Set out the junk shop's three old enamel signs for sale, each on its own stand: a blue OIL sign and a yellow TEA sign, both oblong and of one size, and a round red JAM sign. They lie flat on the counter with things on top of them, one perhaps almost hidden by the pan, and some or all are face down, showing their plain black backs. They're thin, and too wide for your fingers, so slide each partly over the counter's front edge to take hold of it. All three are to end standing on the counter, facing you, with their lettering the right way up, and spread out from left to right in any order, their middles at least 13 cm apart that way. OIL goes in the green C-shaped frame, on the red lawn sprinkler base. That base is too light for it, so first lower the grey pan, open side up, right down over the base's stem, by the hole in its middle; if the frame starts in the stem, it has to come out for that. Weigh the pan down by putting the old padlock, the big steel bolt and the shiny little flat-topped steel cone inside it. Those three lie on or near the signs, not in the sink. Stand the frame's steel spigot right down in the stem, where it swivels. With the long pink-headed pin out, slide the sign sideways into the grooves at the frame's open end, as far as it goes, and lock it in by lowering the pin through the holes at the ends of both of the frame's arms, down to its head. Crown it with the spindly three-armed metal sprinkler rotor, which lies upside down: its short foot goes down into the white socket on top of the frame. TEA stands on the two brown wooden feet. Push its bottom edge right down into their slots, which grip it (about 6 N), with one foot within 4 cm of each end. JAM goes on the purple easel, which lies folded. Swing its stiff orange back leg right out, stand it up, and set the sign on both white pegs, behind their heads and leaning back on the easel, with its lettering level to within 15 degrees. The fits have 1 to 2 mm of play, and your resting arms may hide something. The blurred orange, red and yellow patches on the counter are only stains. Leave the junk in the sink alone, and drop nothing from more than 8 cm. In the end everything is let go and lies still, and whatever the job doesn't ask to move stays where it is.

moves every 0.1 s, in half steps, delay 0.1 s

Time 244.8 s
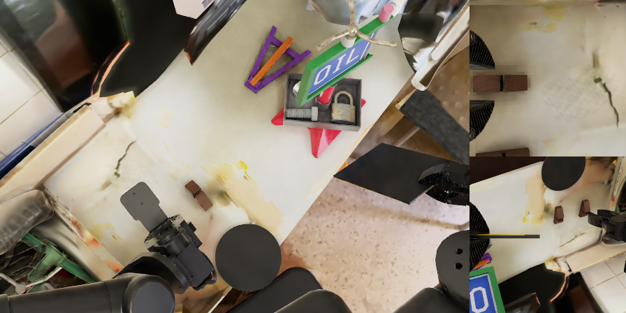C572 R571688300423557529475431568004e625600226 L461743288475591534580500560028e412644231

L490470496503518503500
L494470497504520501500
L491470498506518503500e488458481
L493470496504518504500e491458481
L493472496503518503500
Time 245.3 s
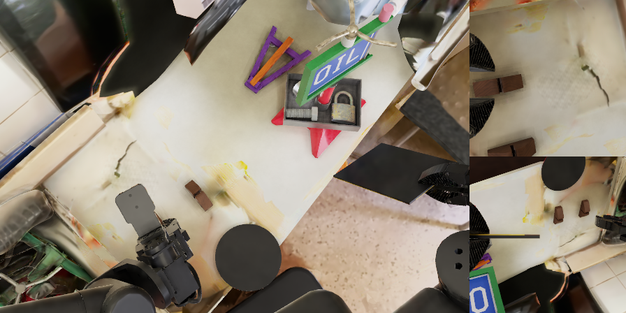C572 R571688300423557529475431568004e625600226 L459736287478589540588500547027e409636226

L494470497503518503500
Re499490510 L496468496503520503500
Re498490511 L497468497504520501500
L494472497504516501500
L497472497503518503500
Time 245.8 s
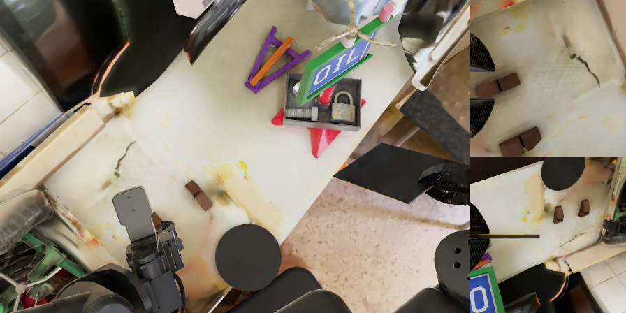C572 R571688300423557529475431568004e624599227 L459729286484588545595500532027e407628220

L501470496503520503500
L501468499506520503500
L500474497506516503500
R487504499494496503496 L501478499503514503500
R476506500490492505496 L504480498501514501500
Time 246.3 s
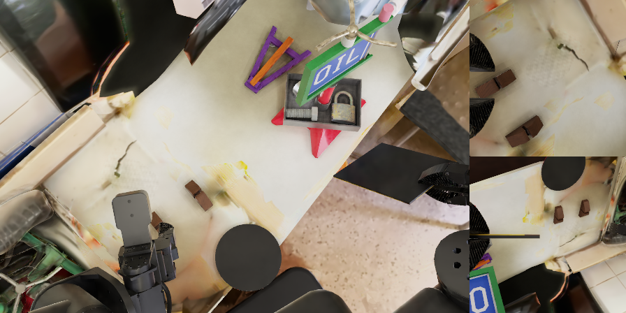C572 R570688300422557528475432569004e625599229 L460723285490586550599502516027e405622214

R472508499487490505496 L504478498504514501500
R473510500487490505496 L504478498504516501500
R476510500489490503496 L506480497501516501500
R476510500489490503496 L506478500503514503500
R475510501487490505496 L507478501504514501500
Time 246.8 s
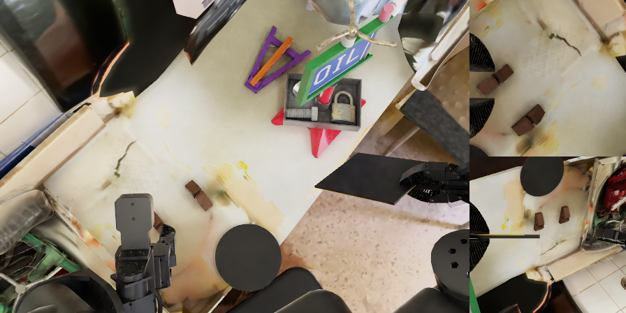C572 R563690299418555515472438573004e629599240 L461718284496585552600503503027e405617210

R473510500487490505496 L510478501504514501500
R473510500487490505496 L510478501503514503500
R476508500489492503496 L511480499503516503500
R476510500489492503496 L510480501504516501500
R474510498487490505496 L513480501504514501500
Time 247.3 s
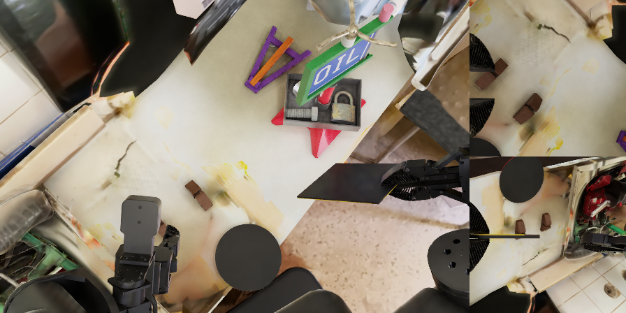C572 R556692299415552503468445577004e631601253 L464714284502584554599504490027e406613207

R473510500487490505496 L514478499503514503500
R473508500487490505496 L517478499503516503500
R476508500489490503496 L514480502504516501500
R474510498489490503496 L517482502503514500500
R473508500487490505496 L517482502501514501500
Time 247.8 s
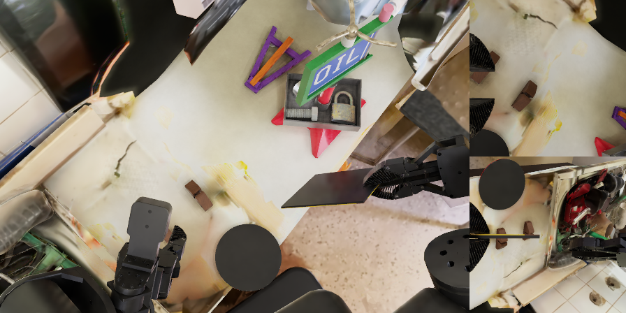C572 R548694299413548488463453580004e632607266 L468709283509583555597506476027e407609205

R473510500487490505496 L520480502503516503500
R473510500489490506496 L520480502504516501500
R473508500489492506496 L520482499504514501500
R473508500487492505496 L520482499503514503500
R473508500489490503496 L524482500503516503500
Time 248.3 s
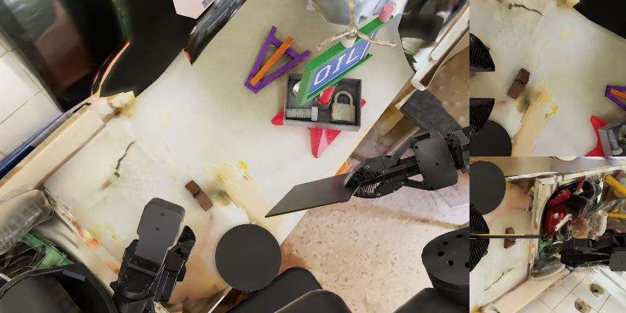C572 R542696298412542477459459581004e632613276 L473705283514582556593508465027e408607205

R473510500489490503496 L524482503503516503500
R475508501489490506496 L524484500503516503500
R475510501489490506496 L523484502504516501500
R475508501489490506496 L524484500504516501500
R473508500487492505496 L526484502503516503500
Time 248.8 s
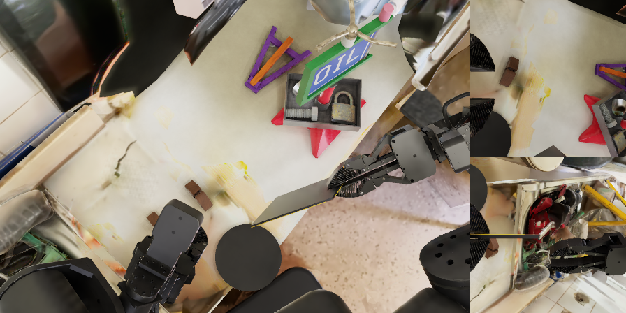C572 R535698298413535465454465581004e631621285 L479701283520581555588510453027e410604205

R472510501489492503496 L527484500503516503500
R472510501489490503496 L527482503503514503500
R473508503489490506496 L526484502503514503500
R475508501489492506496 L527484503503516500500
R475508501489492506496 L526486502503514500500
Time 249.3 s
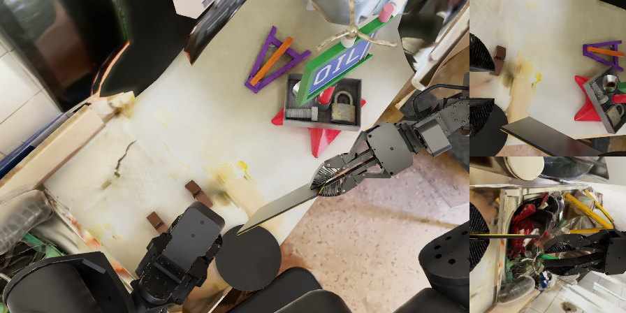C572 R528700298415527455448471581004e629631293 L486698283527580554580512442027e412601207

R475508501490492505496 L524486503503512503500
R477508501492492503496 L523486502503514503500
R480506501492494503496 L521488503503512503500
R482504502492494503496 L517490505501510501500
R487504502494496503496 L514492502501508501500
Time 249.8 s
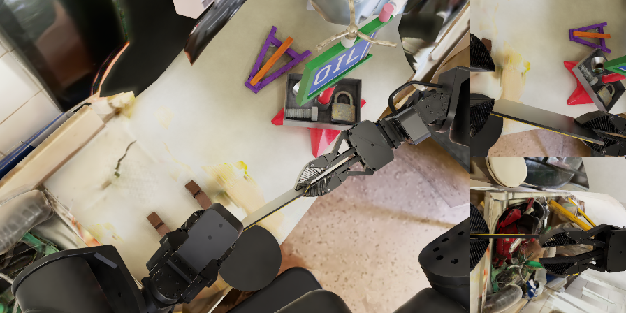C572 R523701298417520447444477579004e626640297 L492695283531580552574514434027e414599209

R489504503496496502496 L510490504503506500500
R489504503496496502496 L513492501503506500500
R486502504494496503496 L513494501501508501500
R487502502494498503496 L514494499501508501500
R490504502497498503496 L511492502
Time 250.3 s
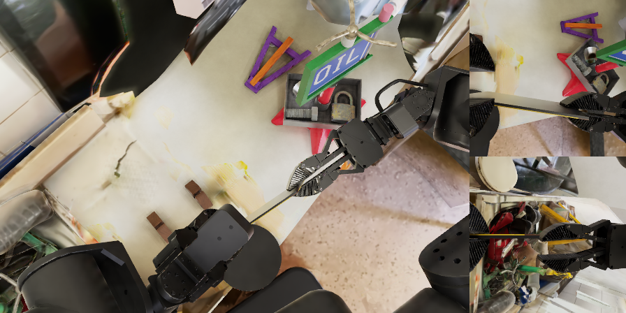C572 R520702298419516444442479578004e624646300 L494694283534579551570516430027e415597210

R493504502499496501496 L510494504501504501500
R492502503496496502496 L510494504501506501500
R489500503 L509494502
R490502502497498500496 L509494502501504501500
R493502502497498503496 L510494501500506500500
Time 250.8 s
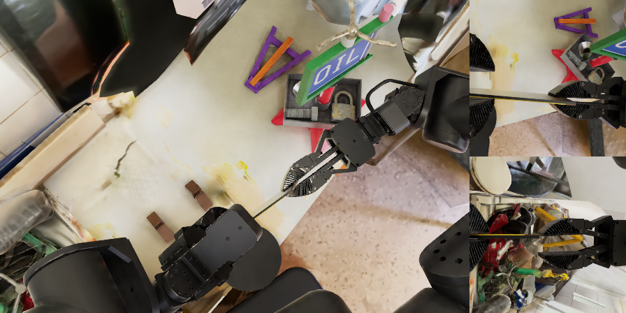C572 R518703298420514441440481577004e622649301 L497693283535579551567517428027e417597211

R492502503497498503496 L510494501e497506503
R493502502496498502496 L507494504503504500500
R492504500 L510496501503504500500
R490504502497498500496 L508496500500506500500
R492502503496496502496 L510496501
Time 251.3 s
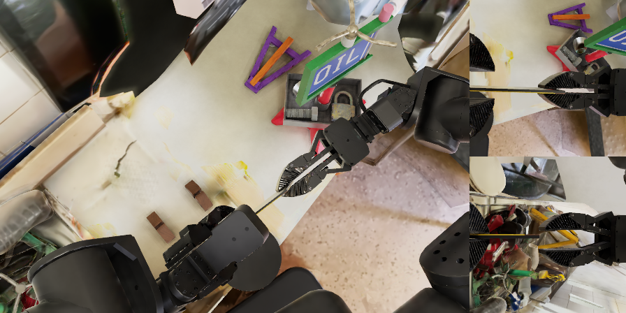C572 R516703298421511439438482577004e621652302 L499692283537579549564517425027e417597212

R494500503 L504496504
L501498501
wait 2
L501502501
L501506501
L509518508
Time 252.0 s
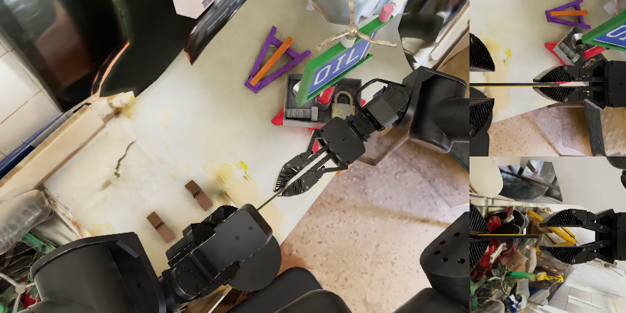C572 R515703298422510438438483576004e620654303 L500691283537579549563517424027e417597213

L512526514
L511528512
L509522511
L506518508
L506514508
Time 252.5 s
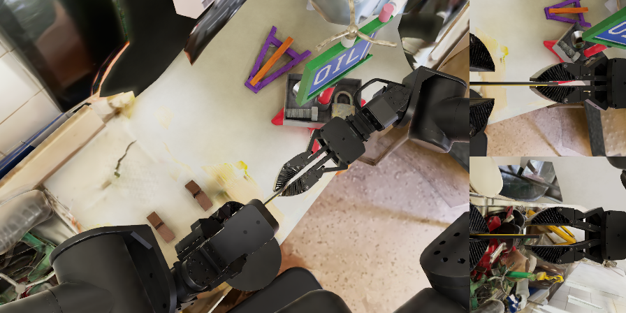C572 R515703298422509438438483576004e620654303 L502697286537579549563517424027e419599219

L505514507
L506514508
L505514507
L503510506
L500506503499500499473
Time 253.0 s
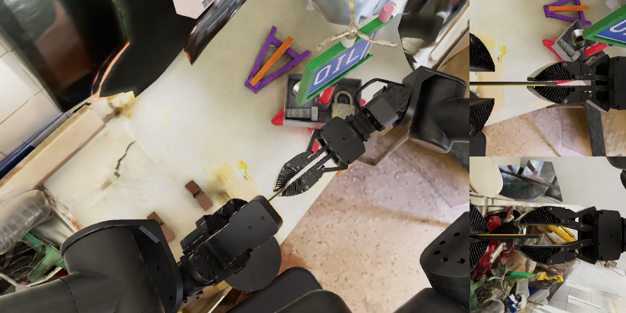C572 R515703298422509438438483576004e620654303 L504699288537579549563517424027e420601222

L500502500499500499473
L500502500500500500481
hold
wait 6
R500500500500500500516
R500500500500500500516
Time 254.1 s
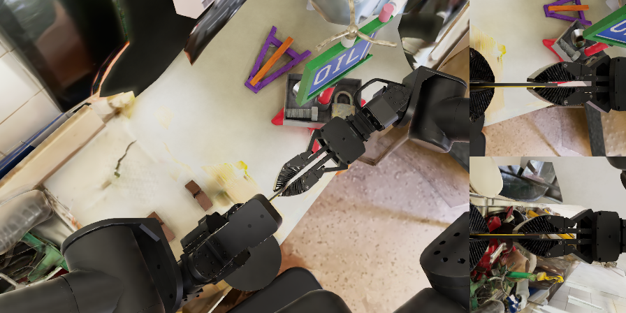C572 R515703298422509438438483576008e620654303 L503700288538579549563517424004e420601223

R500500500500500500514
R501500499500500500507
hold
hold
hold
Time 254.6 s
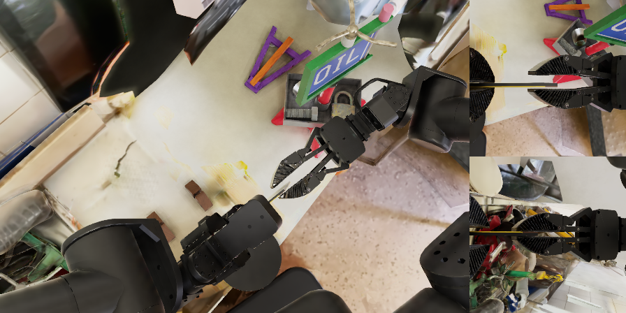C572 R515703298422509438438482576016e620653303 L503700288538579548563517424004e420601223

hold
R510500507
R519500515
R524500521
R525502520
R525502520
R525502520
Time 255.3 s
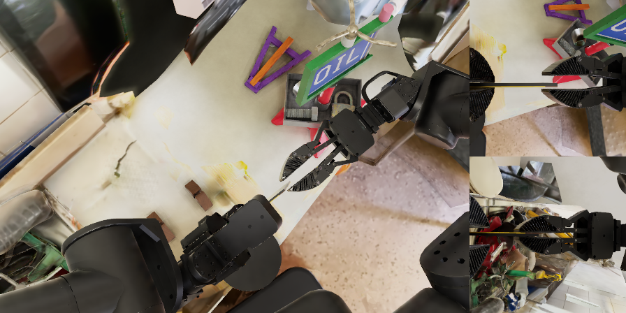C572 R520702303422509438437482576016e621652302 L504700288538579548563517424004e420601223

R525500520
R516502512
R508500512501518499500
R506494514500532500500
R508492515503528484500
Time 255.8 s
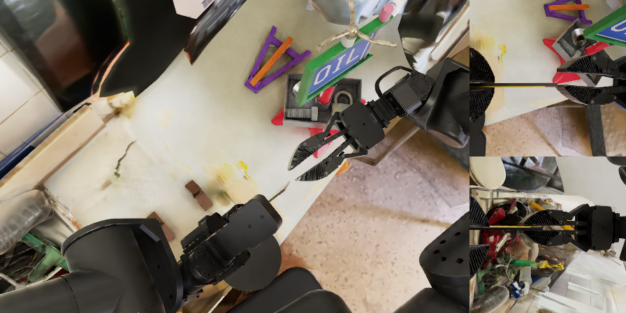C572 R523701307415509448448481583016e623647300 L504700288538579548563517424004e420601223

R499490516506520470500
R493478523508516467500
R491476522508516467500
R490478523510516466500
R491476522511516467500
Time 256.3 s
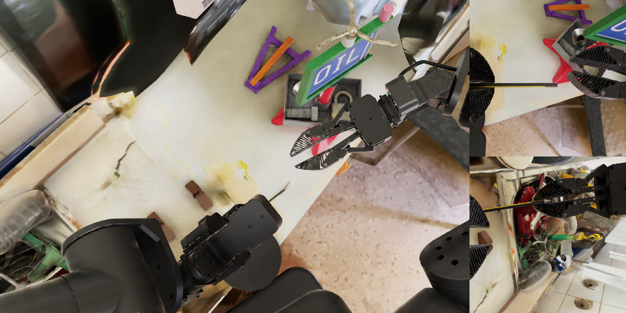C572 R522699312415538464458491590016e629629292 L504700288538579549563517424004e420601223

R490474523510516468500
R491478522508516467500
R490478523511516467500e506468473
R490476523511514467500e503480481
R487472523511514467500
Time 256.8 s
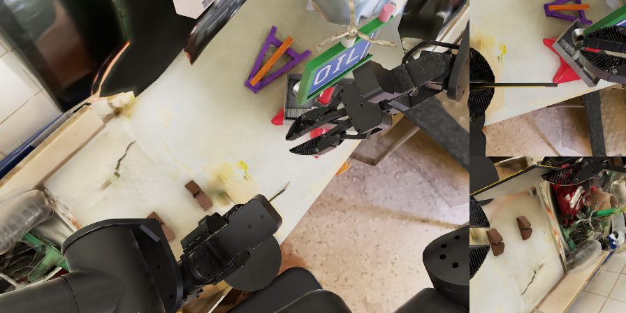C572 R521695318426565480471496596016e630618285 L504700288538579549563517424004e420601223

R488474525511514467500
R489482512508506483500
R492490503
hold
hold
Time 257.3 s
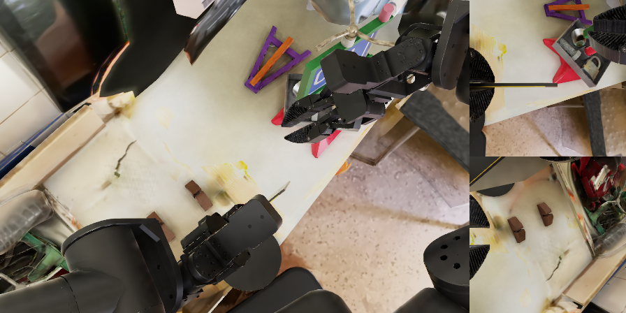C572 R519692322435575488476495597016e629616286 L503700288537579549563517424004e419604225

hold
L492508503500498503496e499506504
L467532513499492513496e495526520
L440562521497488524496e492552539
L423582522495486533496e491576549
L416590518496486537496e493592553
L421586512496488537496e497598548
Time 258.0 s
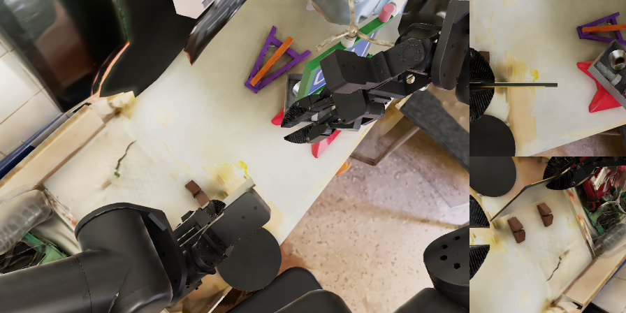C572 R519692322435575488476495597016e629617286 L486714293512585551565532431004e419613231

L434576505496494534496e501594541
L450558501497498527496e503578530
L472536499497498516496e502550515
L493516499e502522507
L503504500
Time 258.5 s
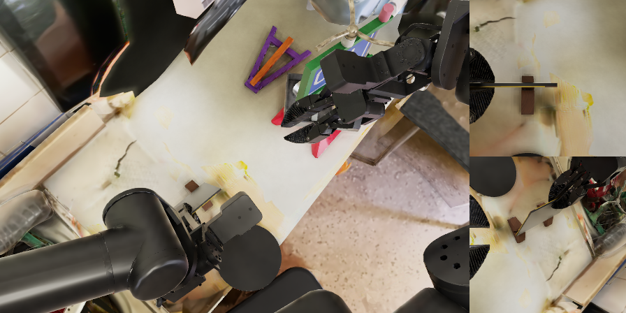C572 R519692322435575488476495597016e629617286 L475726294492587549559544432004e419629238

hold
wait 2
L500508497
L501512496500498500496
L500516497
L500518497
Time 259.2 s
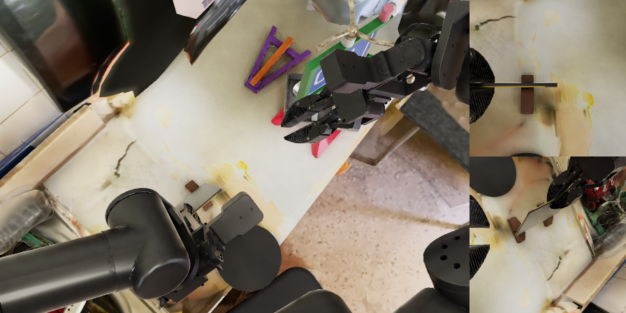C572 R519692322435575488476495597016e629617286 L475728294492587549560544433004e419631238

L499514499
L500508497
L500500500
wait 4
L500500497
L501504496
L494502503493500493496
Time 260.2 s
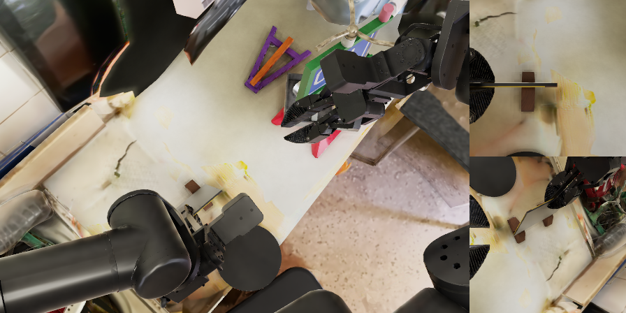C572 R519692322435575488476495597016e629617286 L475729294492587549560544433004e418631238

L491500510485500487496
L481494521479498481496
L480492522476498479496
L480490519478498480496
L481492515482498484496
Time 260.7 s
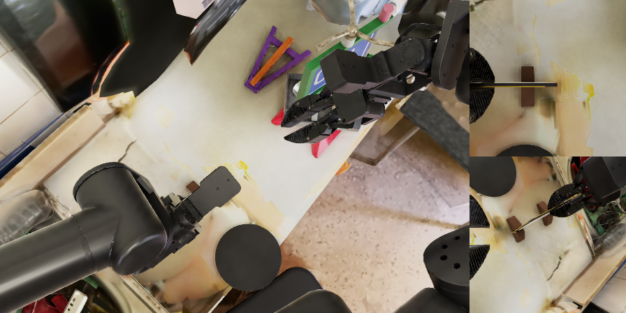C572 R519692322435575488476495597016e629617286 L473728297507595532564520426004e416630235

L484496518487498488496
L489500515494498492496
L489504515495498493496
L492508512491500492496
L489508515490498491496
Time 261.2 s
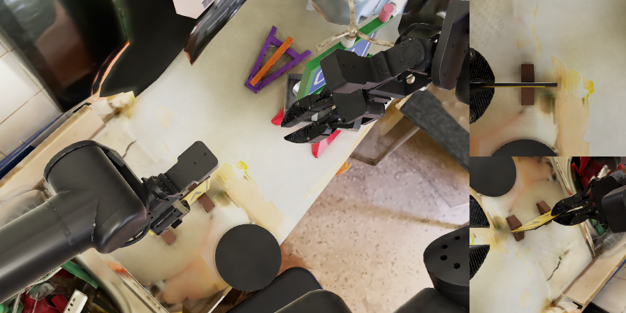C572 R519692322435575488476495597016e629617286 L470728300516596523566507425004e416629234

L488508513490498491496
L490506508493500493496
L494504503
L497504500
L496502499
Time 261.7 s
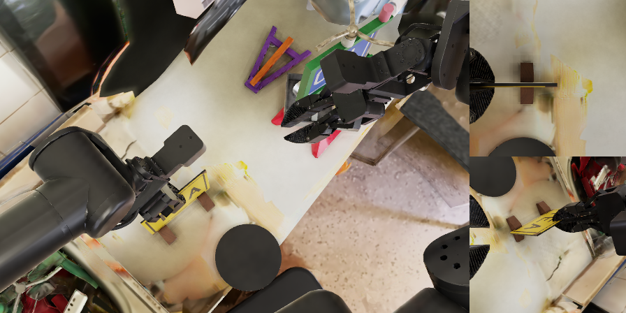C572 R519692322435575488476495597016e629617286 L469728302520596518566500425004e416630235

L496502499
L500500500
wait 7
L500508500
L500514500
L499518499
L499520499
L500520497
L501518496
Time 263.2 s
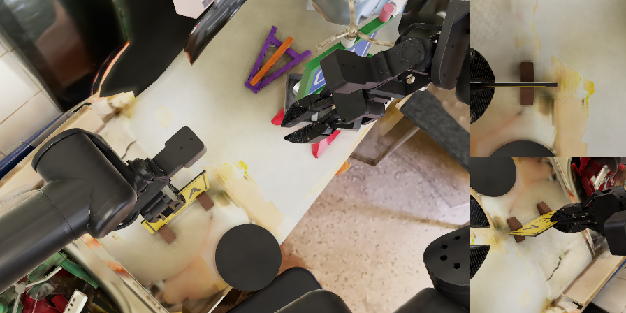C572 R519692322435575488476495597016e629617286 L469731302520596518566500425004e416631236

L503512497
L501508499
L500506497
L500506497
L500506497
L500506497
L500506497
L500506497
L500508497
L500510497
L500510497
L500510497
L500510497
L500510497
L500510497
L500510497
L500510497
L500510497
L500510497499500499514
L500510497499500499514
L501508496497500500512
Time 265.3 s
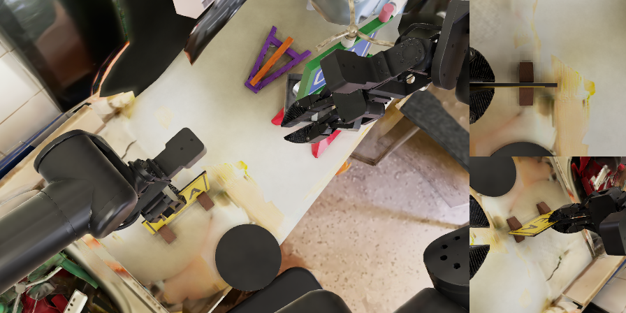C572 R519692322435575488476495597016e629617286 L469733302520596518567500425012e416631235

L503502500500500500506
L495468493
L488434486
L484424494
L487438496
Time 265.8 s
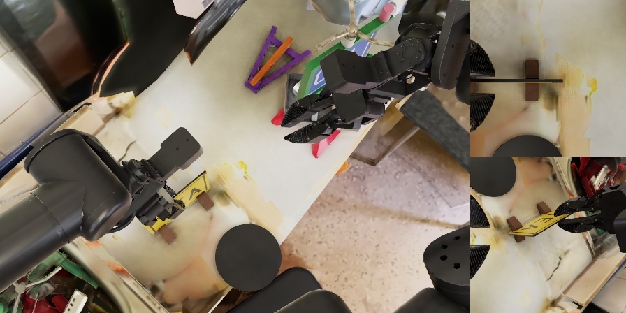C572 R519692322435575488476495597016e629617286 L467724300520596517567499425017e414628231

L485448484507506493500
L480448474513512482500
L476448467516512479500
L479448467516512479500
L480450468516512479500
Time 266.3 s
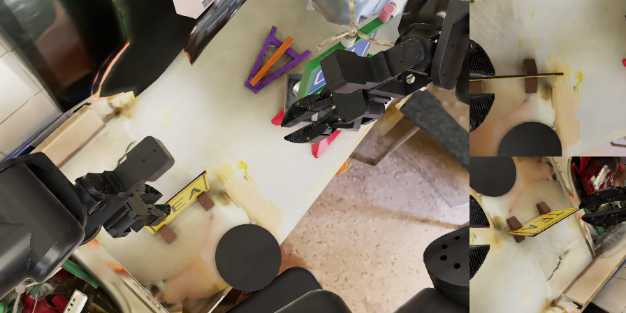C572 R519692322435575488476495597016e629617286 L463711294535590524559498419017e405624215

L479450467517512478500
L486472479511508488500
L493492493
hold
hold
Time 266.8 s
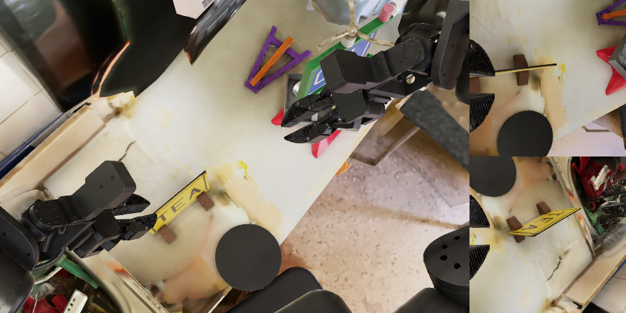C572 R519692322435575488476495597016e629618287 L460705290545585529555500416017e400626200

hold
R501502499e500504500
R503508497503496497500e503518506
R503516494504490493500e505536513
R500522492507486490500e503552524
R496522496511484488500e497562530
R489518503515482487500e488568540
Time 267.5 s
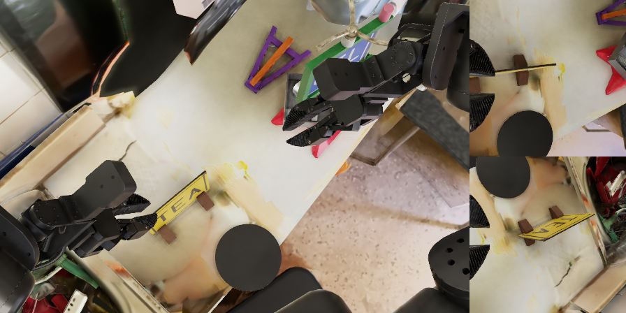C572 R521697321443581487468493594016e628626292 L460705290545585529554500416017e400626200

R479510514519482485500e474566552
R470498524525482485500e461556561
R463484532530484484500e449542565
R459468539533488484500e440526567
R455452540533492487500e434508564
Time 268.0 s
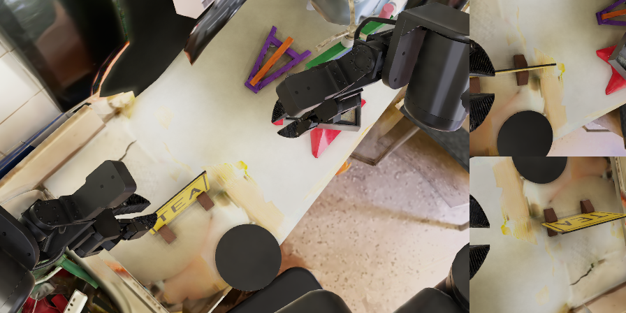C572 R515697330458591501454478586016e619637305 L460705290545585529554500416017e400626200

R455440540533494490500e435492557
R459434536532496491500e439480547
R465438527527500494500e447476535
R473450518521500498500e459478525
R485468511514500499500e478484512
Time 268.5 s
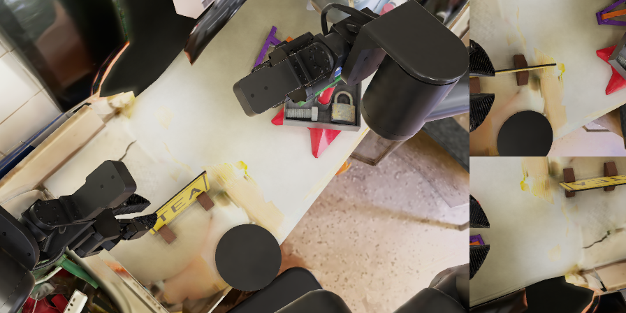C572 R506682338464590523451461578016e606636316 L460705290545585529554500416017e400626200

R494486503e492492503
hold
hold
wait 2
R499504501e496500502
R493516510497500497500e488502508
